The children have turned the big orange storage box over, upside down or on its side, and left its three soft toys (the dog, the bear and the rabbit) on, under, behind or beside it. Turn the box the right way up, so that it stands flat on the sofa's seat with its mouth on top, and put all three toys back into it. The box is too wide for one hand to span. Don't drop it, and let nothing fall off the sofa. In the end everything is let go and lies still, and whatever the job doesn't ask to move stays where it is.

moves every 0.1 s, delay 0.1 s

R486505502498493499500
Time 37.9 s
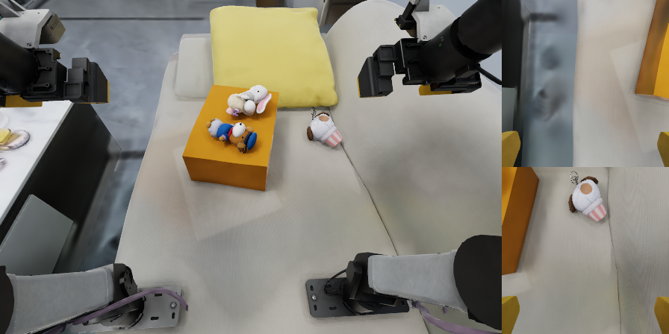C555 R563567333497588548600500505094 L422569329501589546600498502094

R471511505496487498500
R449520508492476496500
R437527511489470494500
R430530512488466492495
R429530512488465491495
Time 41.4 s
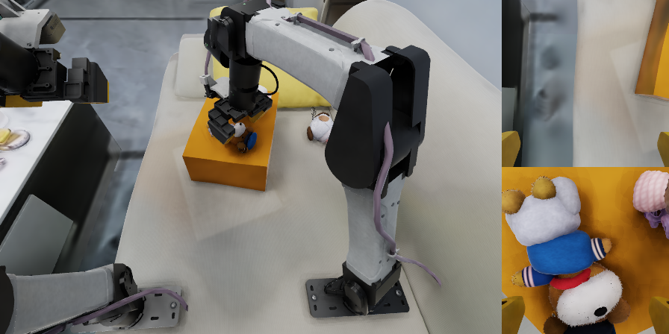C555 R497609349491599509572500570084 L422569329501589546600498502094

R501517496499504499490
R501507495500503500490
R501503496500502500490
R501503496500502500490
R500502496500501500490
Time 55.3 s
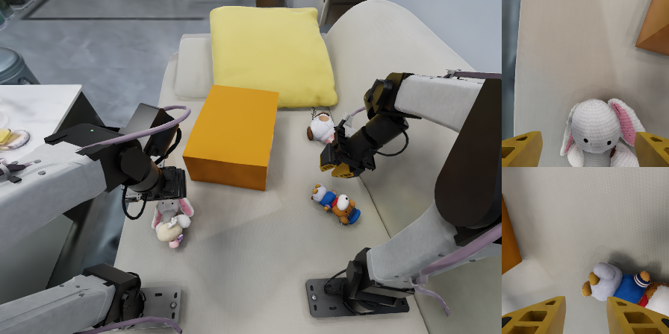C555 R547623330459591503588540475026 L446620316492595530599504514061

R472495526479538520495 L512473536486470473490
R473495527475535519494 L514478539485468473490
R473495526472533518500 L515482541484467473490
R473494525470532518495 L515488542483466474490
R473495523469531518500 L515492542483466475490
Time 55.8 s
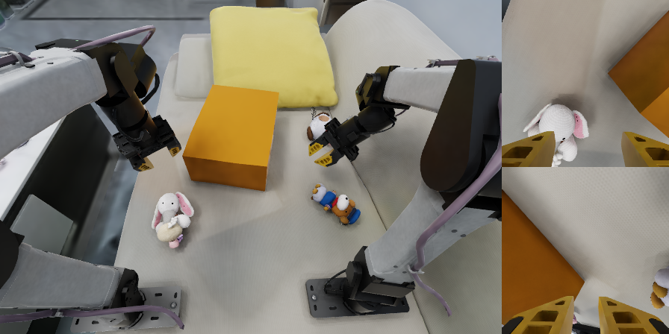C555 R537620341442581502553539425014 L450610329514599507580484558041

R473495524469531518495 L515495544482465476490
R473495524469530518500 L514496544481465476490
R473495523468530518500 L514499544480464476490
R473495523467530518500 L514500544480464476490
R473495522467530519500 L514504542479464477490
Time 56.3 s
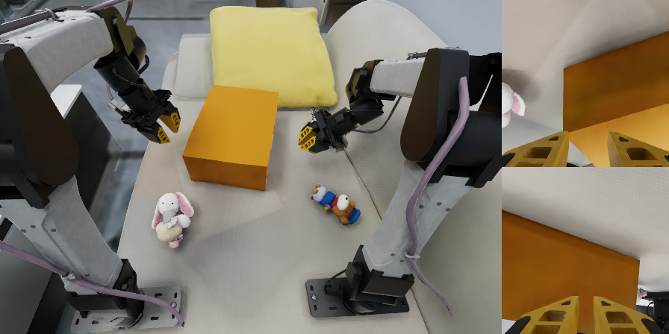C555 R530618351429570499517516403009 L455609344538593496546485588023

R473495523467530519500 L513507541478465477490
R476495521470526517495 L512513538476465477492
R478495517473523516495 L512517536474465476493
R484496511481515511500 L512520534473466476500
R488498504486508508500 L512521533472466476500
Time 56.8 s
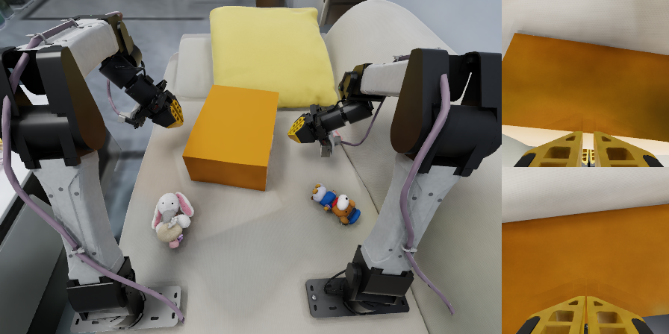C555 R524616361418557505483484403000 L460612359562578495502505600005

R491501499491503506500 L511519528475470478496
R492502500495501504500 L510516525478474481500
R492503500497500504500 L508508518485482486500
R493504500497499503500 L506503512491489491500
R494503499498499503500 L504501508495494494500
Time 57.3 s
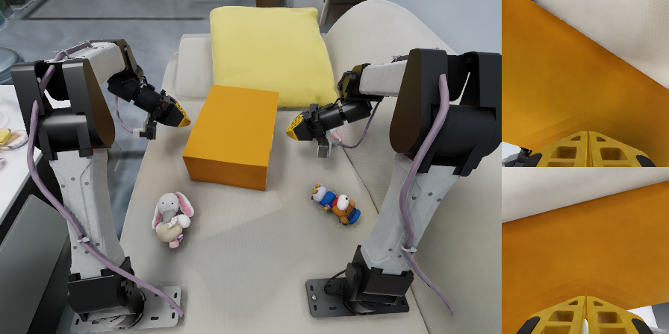C555 R522615361416554504479474406000 L464616369578563499474533591000

R496502501 L503502506496497496505
R498499501 L502503506497498497500
L502504505498498497500
L502505502497499497500
L501504501498499498500
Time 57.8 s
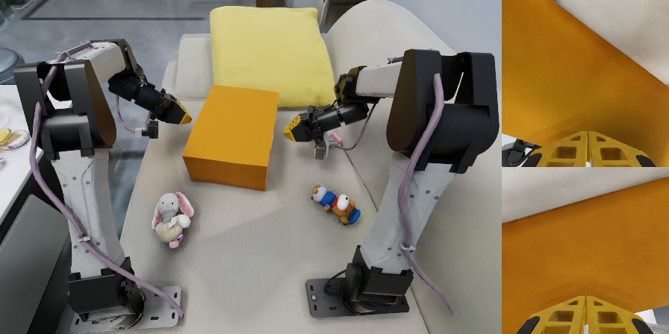C555 R521615361415552503480473406000 L465616370580561500472536589000

L500503501
hold
hold
hold
R493504501 L505504499
R485508502 L511508498
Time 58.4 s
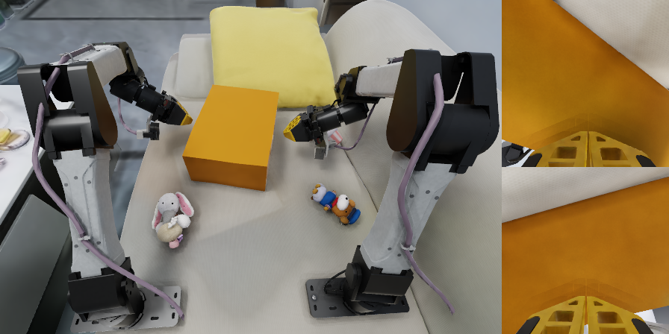C555 R521615362415553504480474406000 L465617371580560500472537589000

R482508500 L516507493
R483508495494501500500 L519502489497501500500
R486507495494502500500 L523494490
R487506495494502500500 L523488491
R492505494494502499500 L517485492
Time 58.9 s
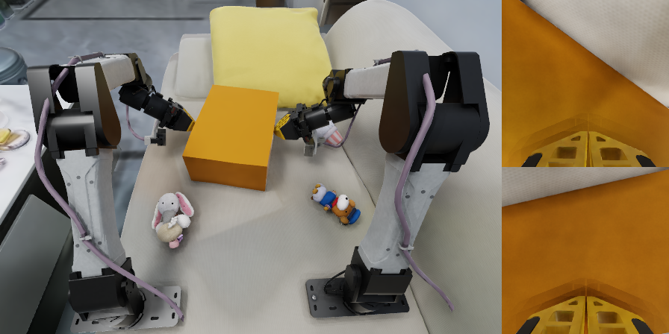C555 R514617364415552505480477405000 L469623370580560500472538588000

R495504493495501499500 L511483493
R496504493496500499500 L509483494
R496504493 L509484494
R496504493 L509484494
R496504493 L509484494
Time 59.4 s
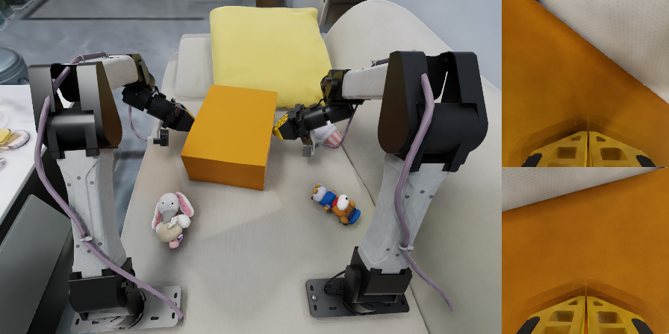C555 R514617365415553505479474406000 L470623370580561500471538588000

R496503493 L509485495
R497501495 L509488497
R497500496 L510492498
R498499498 L509494498500501497500
R498499498 L509495498500501497500
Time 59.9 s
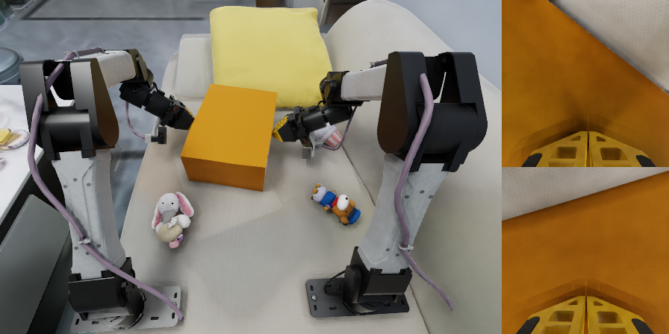C555 R513618364415553504478473406000 L469621370578562501470536588000

R498498498 L509495498500501497500
R498498498 L509496499500501497500
R498498498 L509496499500501497500
R497498498 L509497499500501497500
R498498498 L508497499500501497500
R498498498 L509497499500501497500
R498498498 L509497499500501497500
R497498498 L509497499500501497500
R498498498 L509497499500501497500
R498498498 L509497499500501497500
R497488498 L509487499500501497500
R497478498 L510477499500501497500
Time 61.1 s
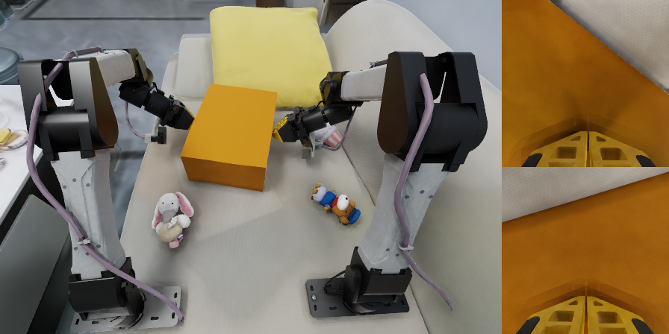C555 R513618363416554504478473406000 L469620369578562501470536588000

R496468500 L510467500500501497500
R494456505505499502500 L509460505503501497500
R493435508511497504500 L507447507508503497500
R491416511516496507500 L504438507512504497500
R491417511526491508500 L503447507523510497500
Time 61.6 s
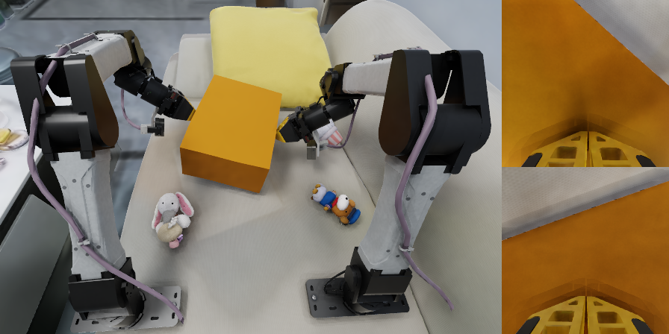C555 R515612360420560499476466409000 L471605367579561498472539587000

R491429509534486508500 L503461505533516497500
R491446504538482507500 L503477501536521496500
R491454501539479507500 L503485500538523496500
R491457500541478506500 L503492499539524496500
R491457499543477507500 L502495497539524497500
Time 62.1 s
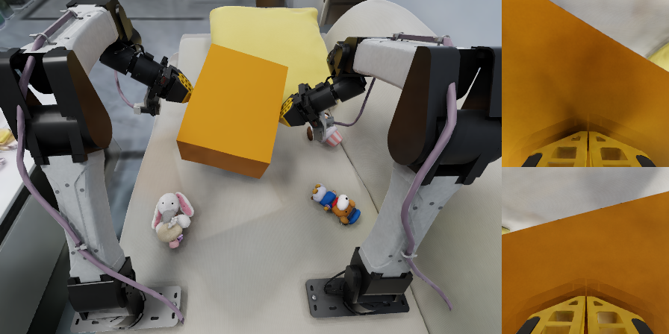C555 R515602360422562504493498400000 L471594366581558506493500600000

R491457498543476507500 L502495496540524497500
R490458496543475507500 L503494496540525498500
R490462494543475507500 L504493496541525498500
R490464493542475506500 L504493497541525498500
R490466493542475506500 L505494497541525498500
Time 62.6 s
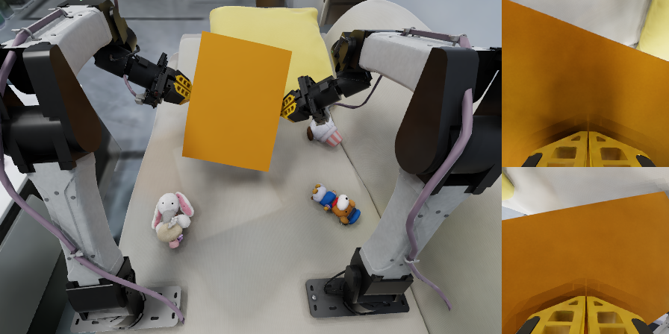C555 R516598358423563509521538410000 L470594363583555508521455587000

R490467494543474506500 L505495496541525498500
R489468494543474505500 L505496496542525499500
R489469493543473505500 L505496496542525499500
R489471493542473504500 L507494496542525499500
R489472492542473504500 L507493496543526499500
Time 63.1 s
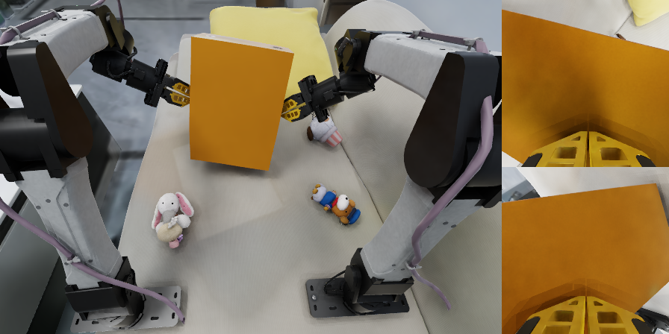C555 R517598355424563515545568443000 L469597362584554509544424548000

R489474493543473503500 L508493496543526499500
R489474493543473502500 L509493497543526499500
R489475493543472502500 L509493497543526499500
R490475492543472501500 L509494497543526500500
R490477492543472500500 L509497497543526501500
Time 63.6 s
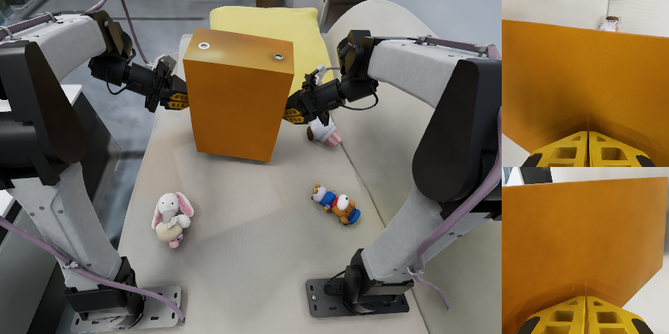C555 R518599354424562519560579486000 L468598362585552510553415499000

R491477493544472500500 L509500497543526502500
R491478494545472500500 L507502497542526503500
R491479493545471499500 L506503498542526503500
R491479493545470499500 L506502498542527503500
R491479493545470499500 L505501498542527502500
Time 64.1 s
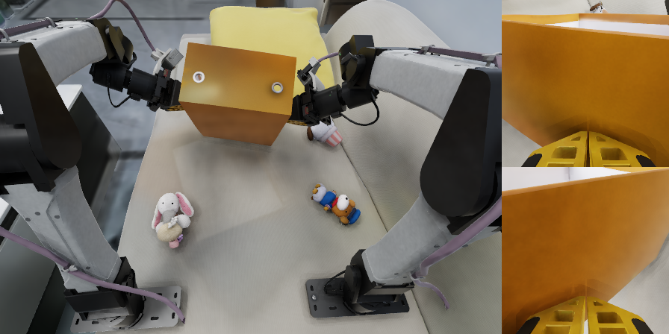C555 R520603354425561524565563543000 L468600363584553510548434442000

R490480495545470498500 L505501499543527502500
R490480495545470498500 L505502499542527502500
R490481495545471498500 L505503499541527501500
R489481495545470498500 L504504500541527501500
R489482495545471497500 L504508501540526501500
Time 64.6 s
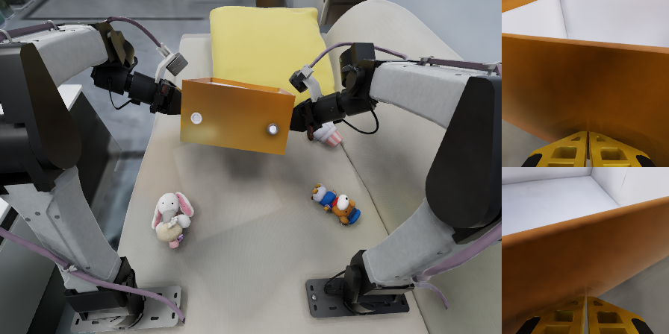C555 R522606355425560528551526582000 L469600365584554509526474407000

R489483496545470497500 L503513501539526501500
R489491495544471497500 L503522501537525501500
R488498495543471496500 L503531502535525501500
R488512494532477500500 L502549503524519501500
R488523494521483503500 L501563504514512500500
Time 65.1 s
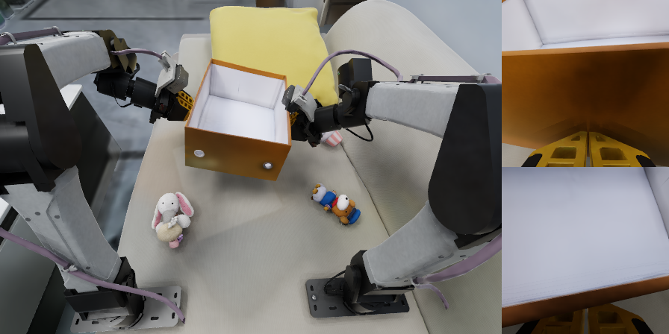C555 R522612358425557533528482594000 L470602365584553509501515401000

R489524494512488505500 L501566502504507499500
R489523493505490507500 L501560498498504499500
R489511495504491508500 L500546499498503499500
R490504497504492508500 L499538500498502499500
R491500497504493509500 L498534500497501498500
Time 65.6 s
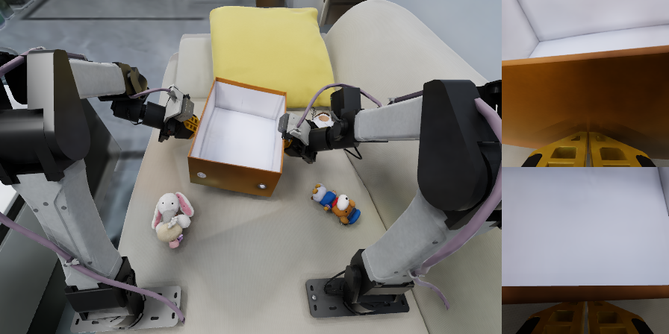C555 R522627357425557533520471594000 L471618366584553508493526404000

R493499497504493509500 L497534500497501498500
R494500496503493509500 L496534500496501498500
R495499497503493509500 L494533501497501498500
R506492497504494509500 L484526502497500498500
R517486496503495509500 L474520503
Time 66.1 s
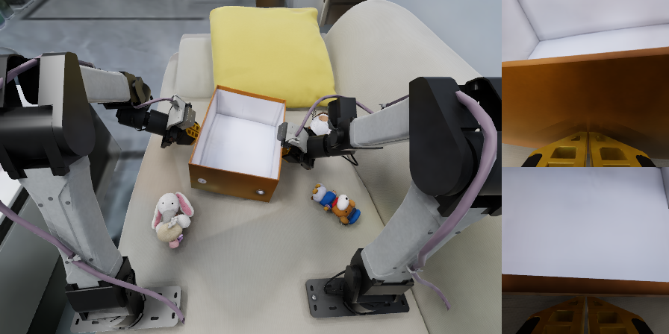C555 R522632356423556532517471594000 L471624365585553506492524403000

R526468494503496507505 L466496505499499499500
R534449498506498505505 L459474511504497502500
R540448495504507494524 L460471507496492510514
R543456488499514485524 L466477498486489518513
R546477475489519477535 L472482488476486525522
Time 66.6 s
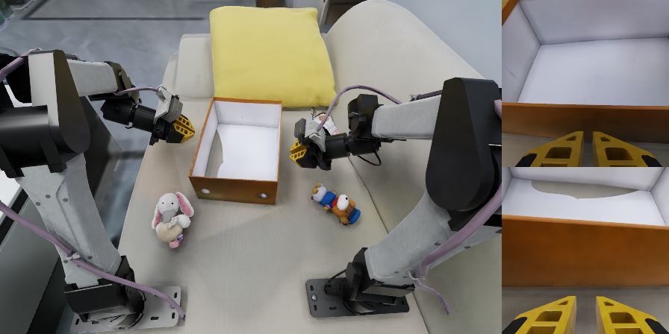C555 R530623346421557524518483597018 L466616362586550501494513401009

R552492470483524472524 L472487483471483528514
R557500468480527469527 L473495478469478530520
R559502464480529467516 L473500476470474531514
R560503461480530466521 L472506471472468531521
R561503459480530466514 L472513466473463530515
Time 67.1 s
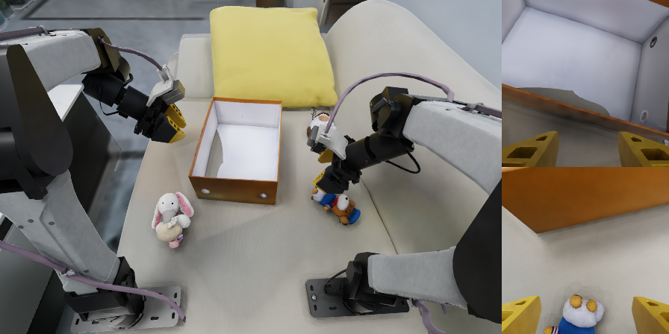C555 R546619325455587519540501592070 L461606348569573497518479404047

R556504463482528469514 L471518466474459531521
R550503468484525472508 L471518466475457531514
R537502481490518481500 L470518467476456531520
R526500491496512488500 L469518468477456532514
R518499497499508493500 L468521471482454530513
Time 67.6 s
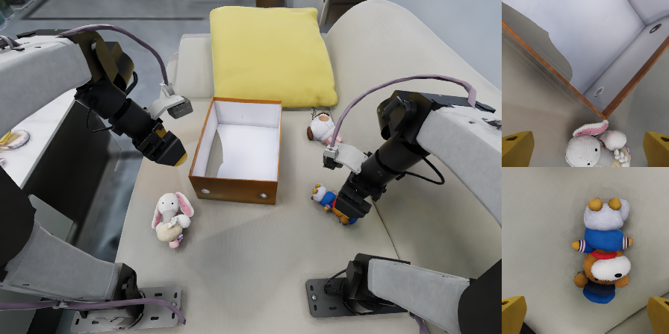C555 R560619312485599507560503580084 L458607329545589499562468428081

R513499498500506496500 L468523471487452529507
R511499498500505497500 L467524473493450528500
R510499498500504498500 L468523477497448527500
R508498499500503498500 L468522482499452525500
R504499499 L469520487500456523500
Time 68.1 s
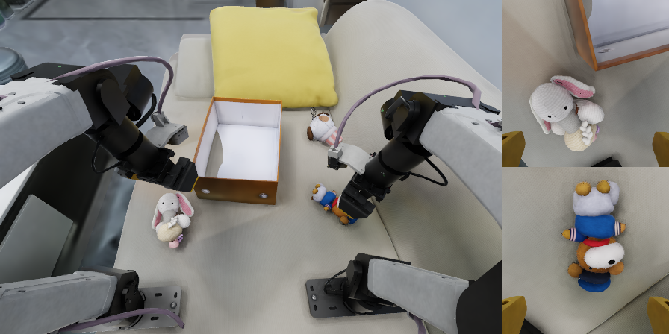C555 R562619311488599508564501577084 L455613311521598506594482471087

R502499500 L470514498501468519500
L472509506501478516500
L475506511501486513500
L477506510501490512500
L478506510501493511500
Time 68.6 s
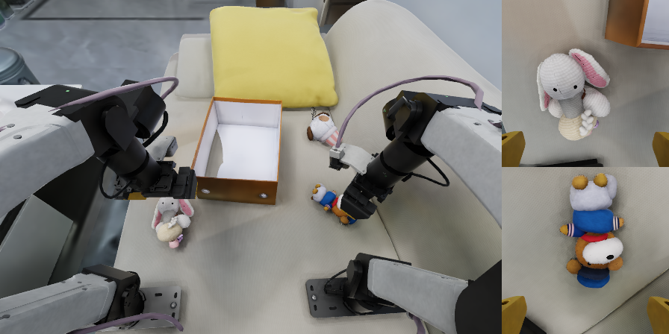C555 R563619311489599508564501577084 L453614307512599509599489492087

L479506510501494511500
L481506508500496510500
L484505506500497508500
L488502504500498506500
L493501502500499504500
